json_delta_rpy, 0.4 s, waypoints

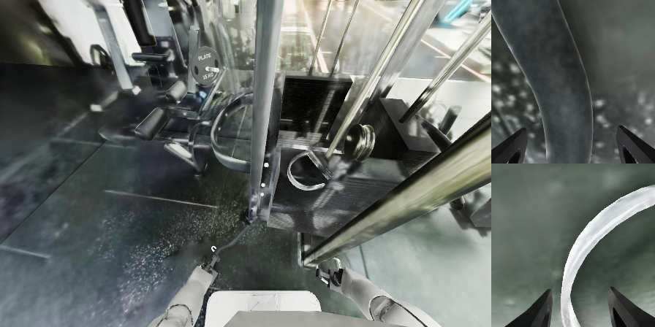R 236 -409 23, 0 0 -100, 93 -36 0, 45. L 272 299 24, 8 6 -100, -46 -88 -9, 72. Base. Camera 158 63 1214, 63 1 -78, 0 -100 -2

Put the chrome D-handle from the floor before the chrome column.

{"right": {"position": {"x": -2.1, "y": 1.5, "z": -0.1}, "rotation": {"roll": 0.7, "pitch": 0.4, "yaw": 0.1}, "grip": 0.00}, "left": {"position": {"x": 1.9, "y": 6.2, "z": 0.8}, "rotation": {"roll": 0.7, "pitch": -0.2, "yaw": -0.5}, "grip": 0.15}, "base": {"forward": -1.2, "left": 0.0, "turn_left": 0.0}}
